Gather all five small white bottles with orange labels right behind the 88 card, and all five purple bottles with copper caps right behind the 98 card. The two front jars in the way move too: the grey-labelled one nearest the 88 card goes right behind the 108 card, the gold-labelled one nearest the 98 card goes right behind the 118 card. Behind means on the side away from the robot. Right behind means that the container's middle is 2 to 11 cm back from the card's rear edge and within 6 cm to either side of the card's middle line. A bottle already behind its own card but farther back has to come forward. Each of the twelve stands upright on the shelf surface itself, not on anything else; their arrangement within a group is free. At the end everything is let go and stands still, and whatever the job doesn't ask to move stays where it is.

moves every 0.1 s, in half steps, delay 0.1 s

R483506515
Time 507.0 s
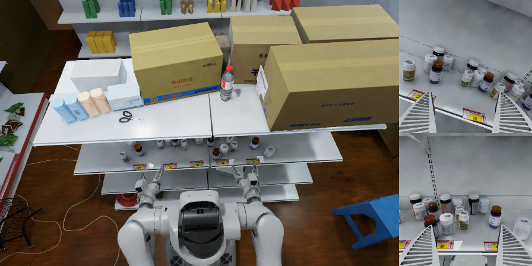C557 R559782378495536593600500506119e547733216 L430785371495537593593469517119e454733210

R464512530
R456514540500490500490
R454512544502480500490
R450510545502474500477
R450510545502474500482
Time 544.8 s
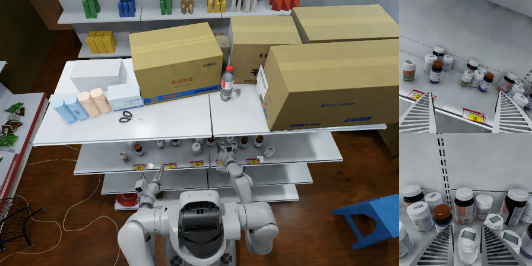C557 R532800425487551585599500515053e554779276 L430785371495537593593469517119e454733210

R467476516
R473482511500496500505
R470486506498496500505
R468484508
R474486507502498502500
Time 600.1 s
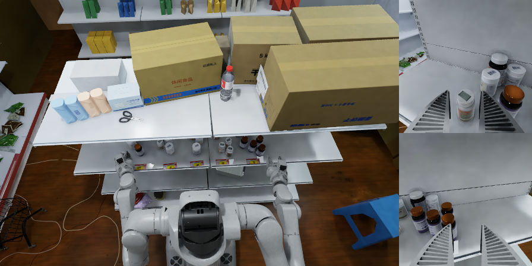C557 R608786392518547587598500480053e579757237 L375799401459550576588500547057e416771256

L485528525
L483522525
L485516521
L489512517
L491506512
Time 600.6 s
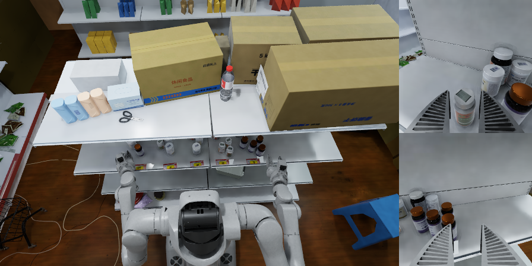C557 R608786392518547587598500480053e579757237 L373806406459551576588500547057e415771259

L494500508
L496496504502500500494
L496496502502500500494
L494498500500500502488
L496498500500500502488
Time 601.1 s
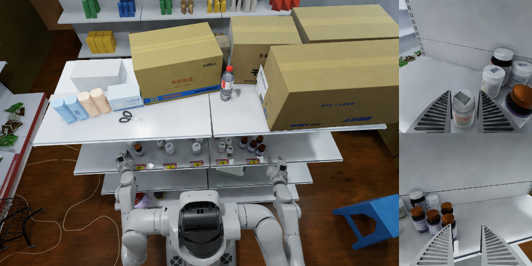C557 R608786392518547587598500480053e579757237 L372807408460550577588499547049e414771260

L498498500500500500488
L500500500500500500488
L500500500500500500488
L500500500500500500488
L500500500500500500494
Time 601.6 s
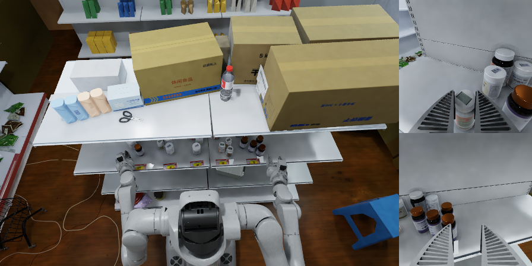C557 R608786392518547587598500480053e579757237 L372807408459550577588500547038e414771260

L500500500500500500494
L500470500500500500494
L500440500500500500504
L502452504
L504482504
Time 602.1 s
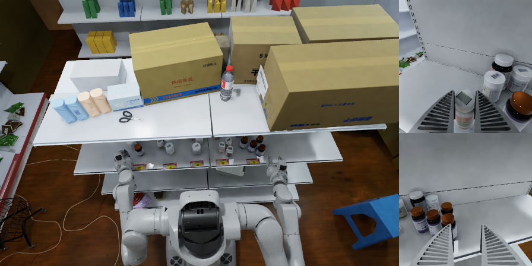C557 R608786392518547587598500480053e579757237 L371801407459550576588500547038e414772261

L504498502
L504498502
hold
hold
hold
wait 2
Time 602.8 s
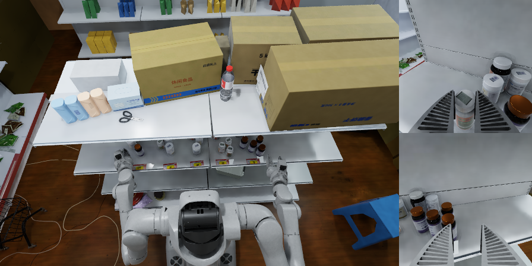C557 R608786392518547587598500480053e579757237 L372799408459550577588500547038e414772262

hold
L522500493500504500500
L547500488
L561504485498508500500
L561500483500510500500
L565502481500512502500
L565502483500512502500
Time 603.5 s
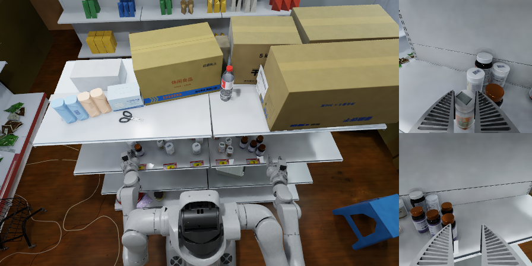C557 R608786392518547587598500480053e579757237 L385799406465550579591499541038e416771257

L565500489500514502500
L565498491500514502500
L564498493500514502500
L564498495500516502500
L564498497500516502500
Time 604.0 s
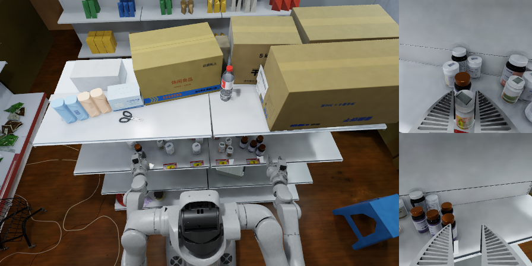C557 R608786392518547587598500480053e579757237 L404800403476550583596499529038e415769252

L564498499502516502500
L566496502502518502500
L566498500500518502500
L566498500500518502500
L566500500500518502500
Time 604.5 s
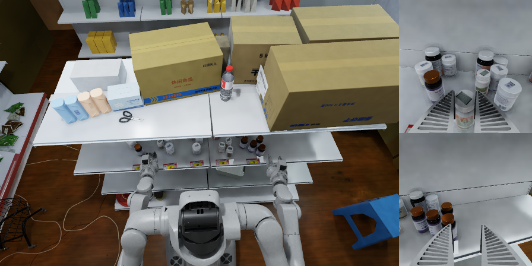C557 R608786392518547587598500480053e579757237 L422799404489550586599499513038e412767251

L566500502500520502500
L566498502502520502500
L566496502502520502500
L566496502502520502500
L566496504502520502500
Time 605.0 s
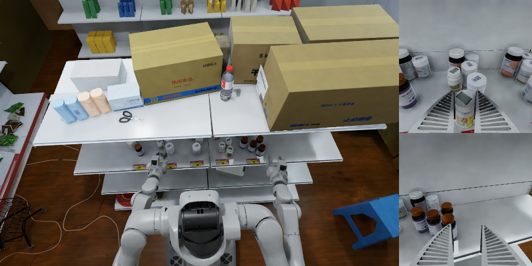C557 R608786392518547587598500480053e579757237 L440800403504551586600499496038e407765253

L566494506502518502500e491504522
L564494505502518502500e493506526
L566496504500520500500
L566498504500520502500
L568500504500520502500
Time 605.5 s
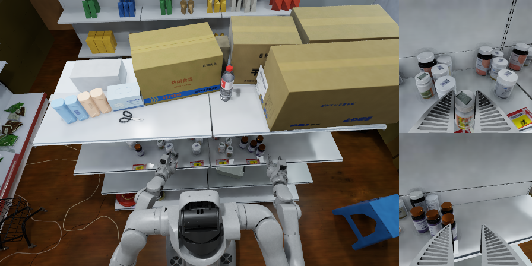C557 R608786392518547587598500480053e579757237 L458799404519550585598499479038e405766259

L566502504500518502500
L566502504502518500500
L566500504502518500500
L564498507502516502500
L564498509502516502500
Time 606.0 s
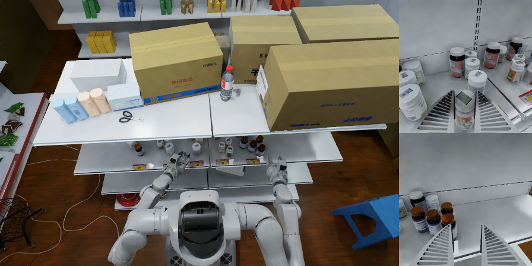C557 R608786392518547587598500480053e579757237 L477799403533550580593499463038e402767268

L561500511502516502500
L559500513502516502500
L561500515502514502500
L559502523502514504500
L559500529500512502500
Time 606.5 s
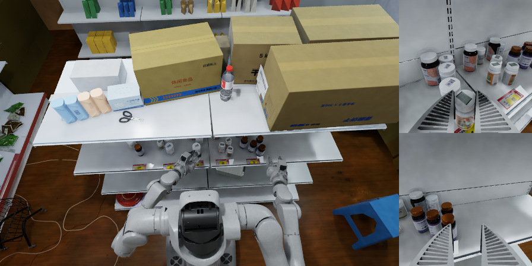C557 R608786392518547587598500480053e579757237 L495800405544550574586499449038e404769281

L554500541502512502500
L552500547502512500500
L543500558502510500500
L543498564504510500500
L540498568504510500500
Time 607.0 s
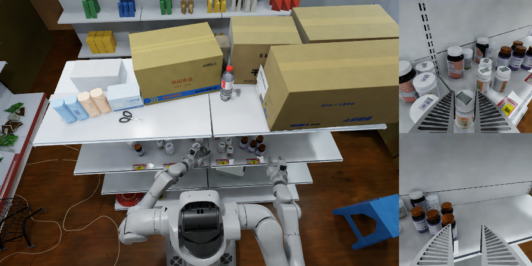C557 R608786392518547587598500480053e579757237 L510802413552551568580499440038e408771297

L536498568502508500500
L520494547
L518494541504504500500
L522500539
L520498541502504500500
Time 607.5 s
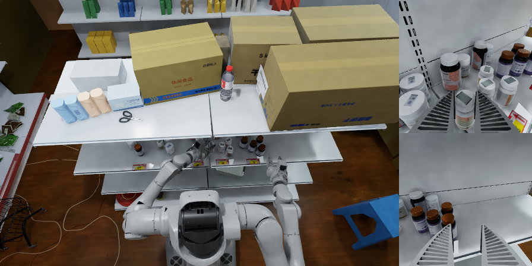C557 R608786392518547587598500480053e579757237 L518803425556551565576499435038e411769311

L512496529
L509500525
L511506521
L509504521
L507502518
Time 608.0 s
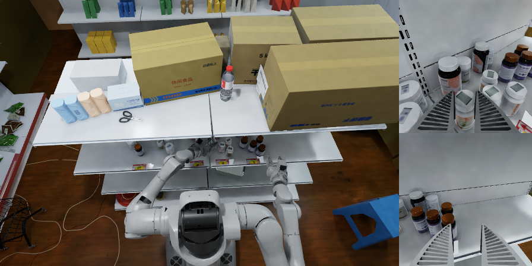C557 R608786392518547587598500480053e579757237 L521804430558550564575499434038e414767317

L505502514502502500500
L503500510
L498504508
L496510506
L496512504
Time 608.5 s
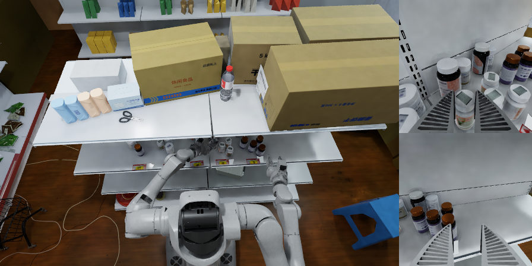C557 R608786392518547587598500480053e579757237 L523805432558550564574499433038e415767319

L496512504
L496510502500500502514
L496506502500500502512
L496504502502500500508
L496504502
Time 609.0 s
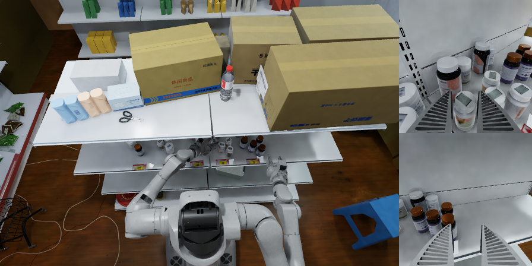C557 R608786392518547587598500480053e579757237 L523806432559550564574499433049e415767319

L496506502
L498504500
hold
hold
hold
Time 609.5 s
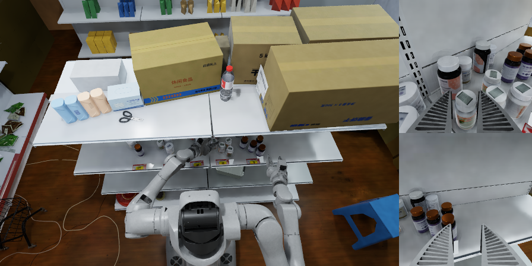C557 R608786392518547587598500480053e579757237 L523806432558550564574500433049e414767318

hold
L485486485
L472472470
L458476462
L448486459
L440492467
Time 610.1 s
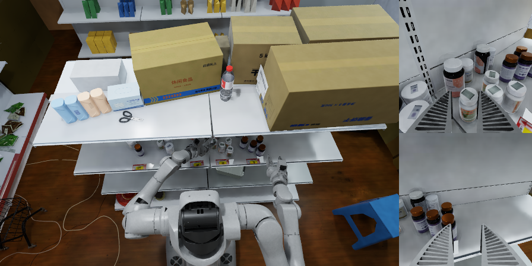C557 R608786392518547587598500480053e579757237 L516801428558549565574501433049e409767313

L439494477
L435494486498500502506
L434494490498500502506
L434496492498500500506
L434498494
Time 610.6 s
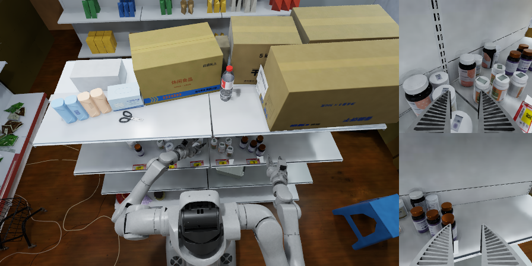C557 R608786392518547587598500480053e579757237 L499798425558549565575501433054e398763305

L434498494
L434500494
L434502496498498500500
L434504496e478484471
L436504497
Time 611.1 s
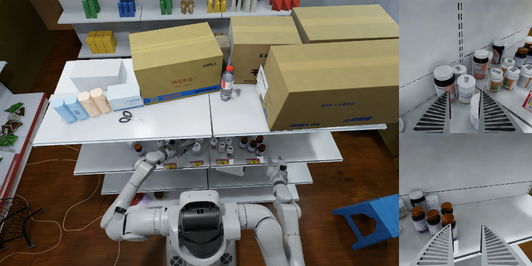C557 R608786392518547587598500480053e579757237 L482797425557549565575500434056e389757298

L432506498498498500500
L430506498
L434504496498498500500
L434504496498496500500
L434504496
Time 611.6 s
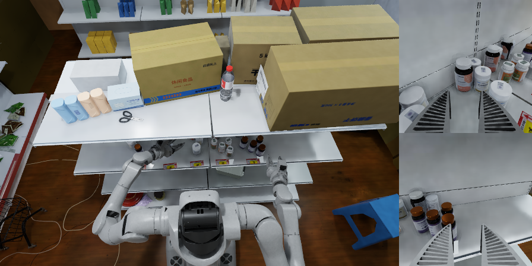C557 R608786392518547587598500480053e579757237 L464797426556550566576501436056e384751291

L436506497500498500500
L434504498500496500500
L432504498
L434504496498498498500
L434502496e495492482
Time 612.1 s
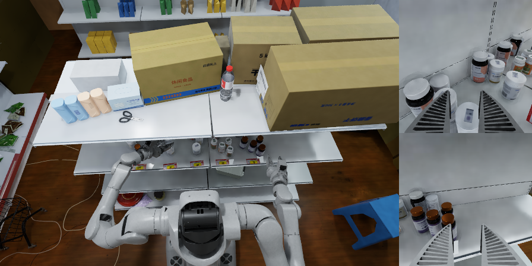C557 R608786392518547587598500480053e579757237 L447797426554550568578501437056e380747286

L440502499498496498500e497494484
L460504500
L470502498
L470498498
L468498500
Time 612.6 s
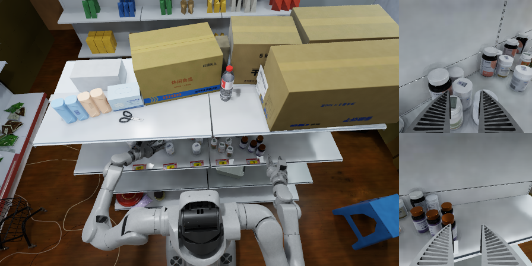C557 R608786392518547587598500480053e579757237 L435798425553550568579500439056e379745283

L474498499
L480498499
L486500501
L488502503500498500500
L490502505
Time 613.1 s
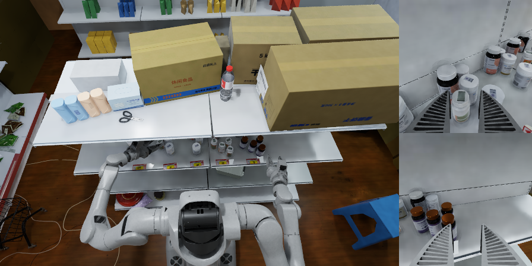C557 R608786392518547587598500480053e579757237 L429798425553550568579500439056e378743282

L490502507
L490502507
L492502508
L494500506
L496496504
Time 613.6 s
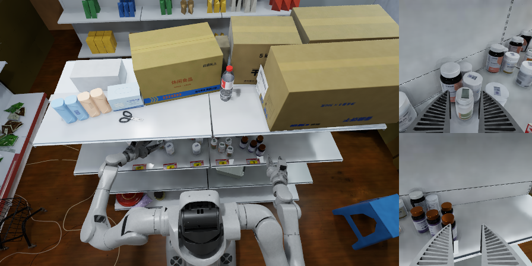C557 R608786392518547587598500480053e579757237 L427800426552551569580499439056e378743283

L498496502
L500496502
L500496502
L498496502
L498496502
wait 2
L509512511
L519526521
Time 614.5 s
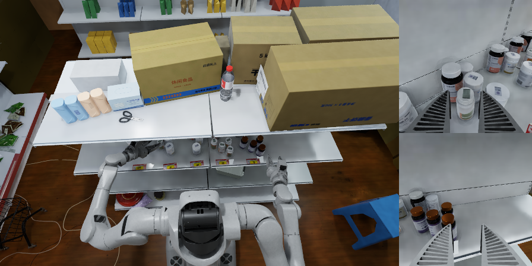C557 R608786392518547587598500480053e579757237 L427800426552550569580500439056e379743283

L517526527
L513522527
L509516521
L509512517
L505508512
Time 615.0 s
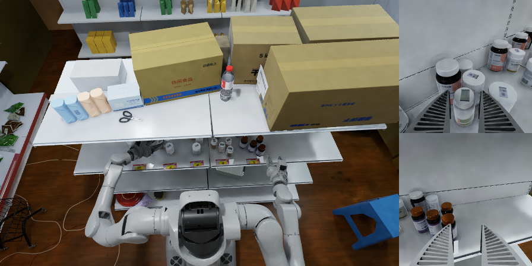C557 R608786392518547587598500480053e579757237 L431807431553551568579500439056e380746288

L502506508
L500502504502498500494
L500502502500498500494
L502502500500500500488
L502502500500500500488
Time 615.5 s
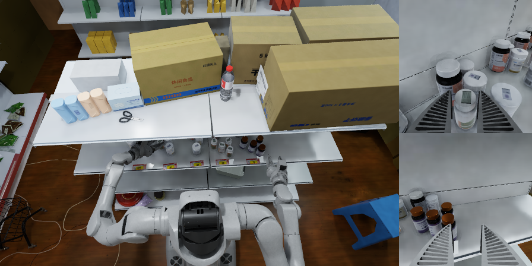C557 R608786392518547587598500480053e579757237 L432807432552550569580500440048e381747289

L502502500500500500488
L500502500500500500488
L500502500500500500494
L500500500500500500494
L500472500500500500494
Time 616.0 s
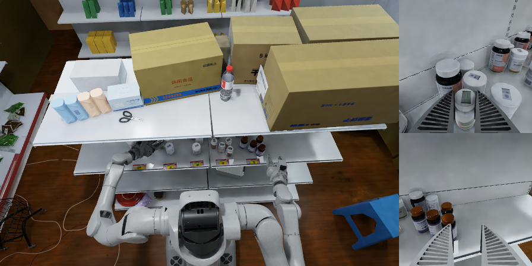C557 R608786392518547587598500480053e579757237 L432807432552550569580500440039e381747289

L500442500500500500504
L502454498
L502486496
hold
hold
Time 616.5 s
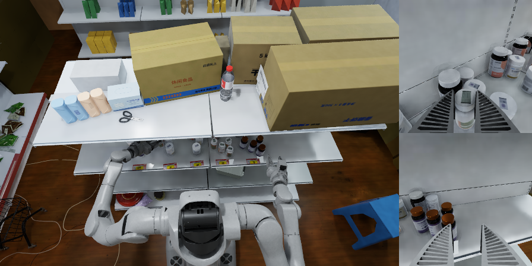C557 R608786392518547587598500480053e579757237 L432800432552550569580501440039e380745288

hold
L499500474
L497500452
L504508432
L510510424
L524510423498500498500
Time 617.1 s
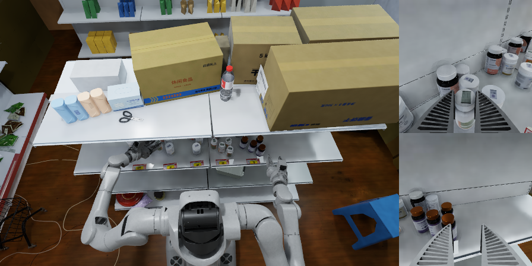C557 R608786392518547587598500480053e579757237 L430799424551550570580501440039e379744280

L534510426
L548510434498498498500
L555510443
L564506455
L568504468
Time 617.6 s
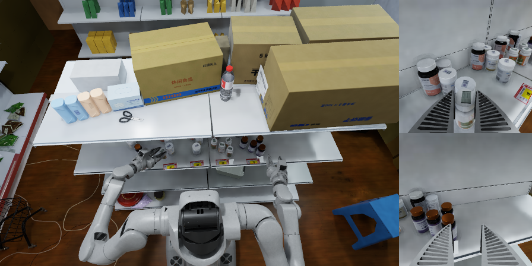C557 R608786392518547587598500480053e579757237 L440800409551550570581501441039e382745266

L573504480498498500500
L573502488
L572498496
L570496500
L568494502502498500500e525538517
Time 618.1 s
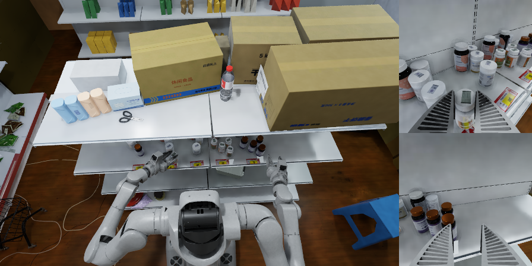C557 R608786392518547587598500480053e579757237 L459802404550551570581499442039e385750266

L568492504e529540520
L570492506
L568492508502498500500
L568492510
L568492510504496500500
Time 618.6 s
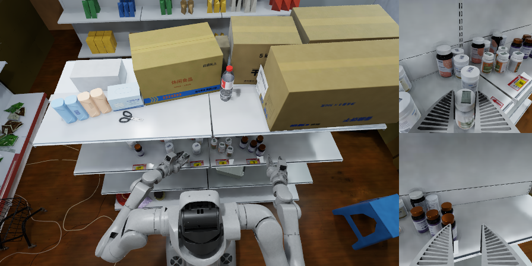C557 R608786392518547587598500480053e579757237 L477802403550551570582499443039e392759272

L567492512
L567492512
L567492518
L567492520502496500500
L565496523
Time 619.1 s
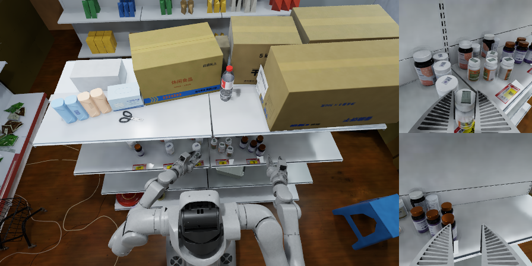C557 R608786392518547587598500480053e579757237 L496802404549550572583500444039e401768281

L565496527
L562498533
L562498535502496500500
L537498524
L531496522
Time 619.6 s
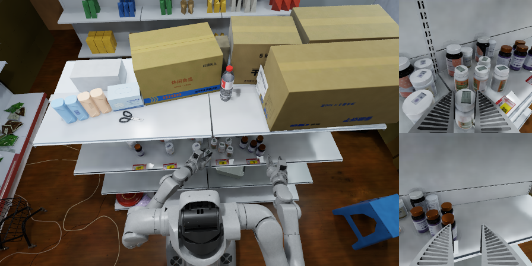C557 R608786392518547587598500480053e579757237 L512803410547550573584500446039e414775291

L535502522
L537500522
L521498517
L517500515
L517504513
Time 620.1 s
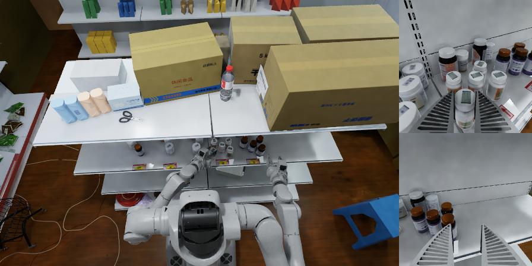C557 R608786392518547587598500480053e579757237 L520804413547550573584500446039e420776297

L517504513
L513500515
L509498513
L507496510502498500500
L504500506
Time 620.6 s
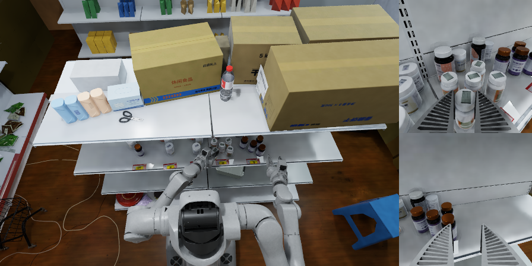C557 R608786392518547587598500480053e579757237 L523806415547551573584500446039e423777299

L502504506
L500508504
L500508502
L500506502500500500516
L500502502500500500516
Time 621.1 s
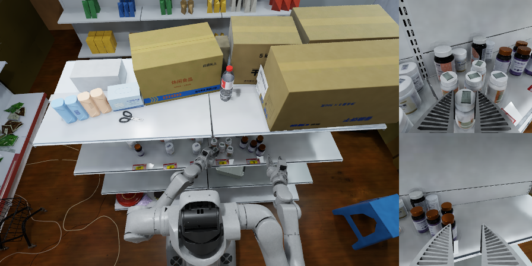C557 R608786392518547587598500480053e579757237 L523807415546550573585500447041e423777299

L500500502500500500511
hold
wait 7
L487486481
L474472463
L459482452500496500500
